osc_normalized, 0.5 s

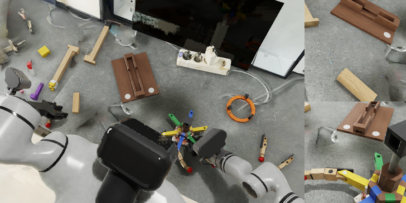R 282 -60 53, 24 59 -77, 93 -37 1, 12. L 130 392 71, 44 -40 -80, -32 -91 28, 36. Camera 2 -65 1013, 32 19 -93, 51 -86 0

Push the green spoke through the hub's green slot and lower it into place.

[0.000, 0.000, 0.000, 0.000, 0.000, 0.000, 1.00, -0.132, 0.394, -0.044, 0.097, 0.053, 0.217, -0.11]
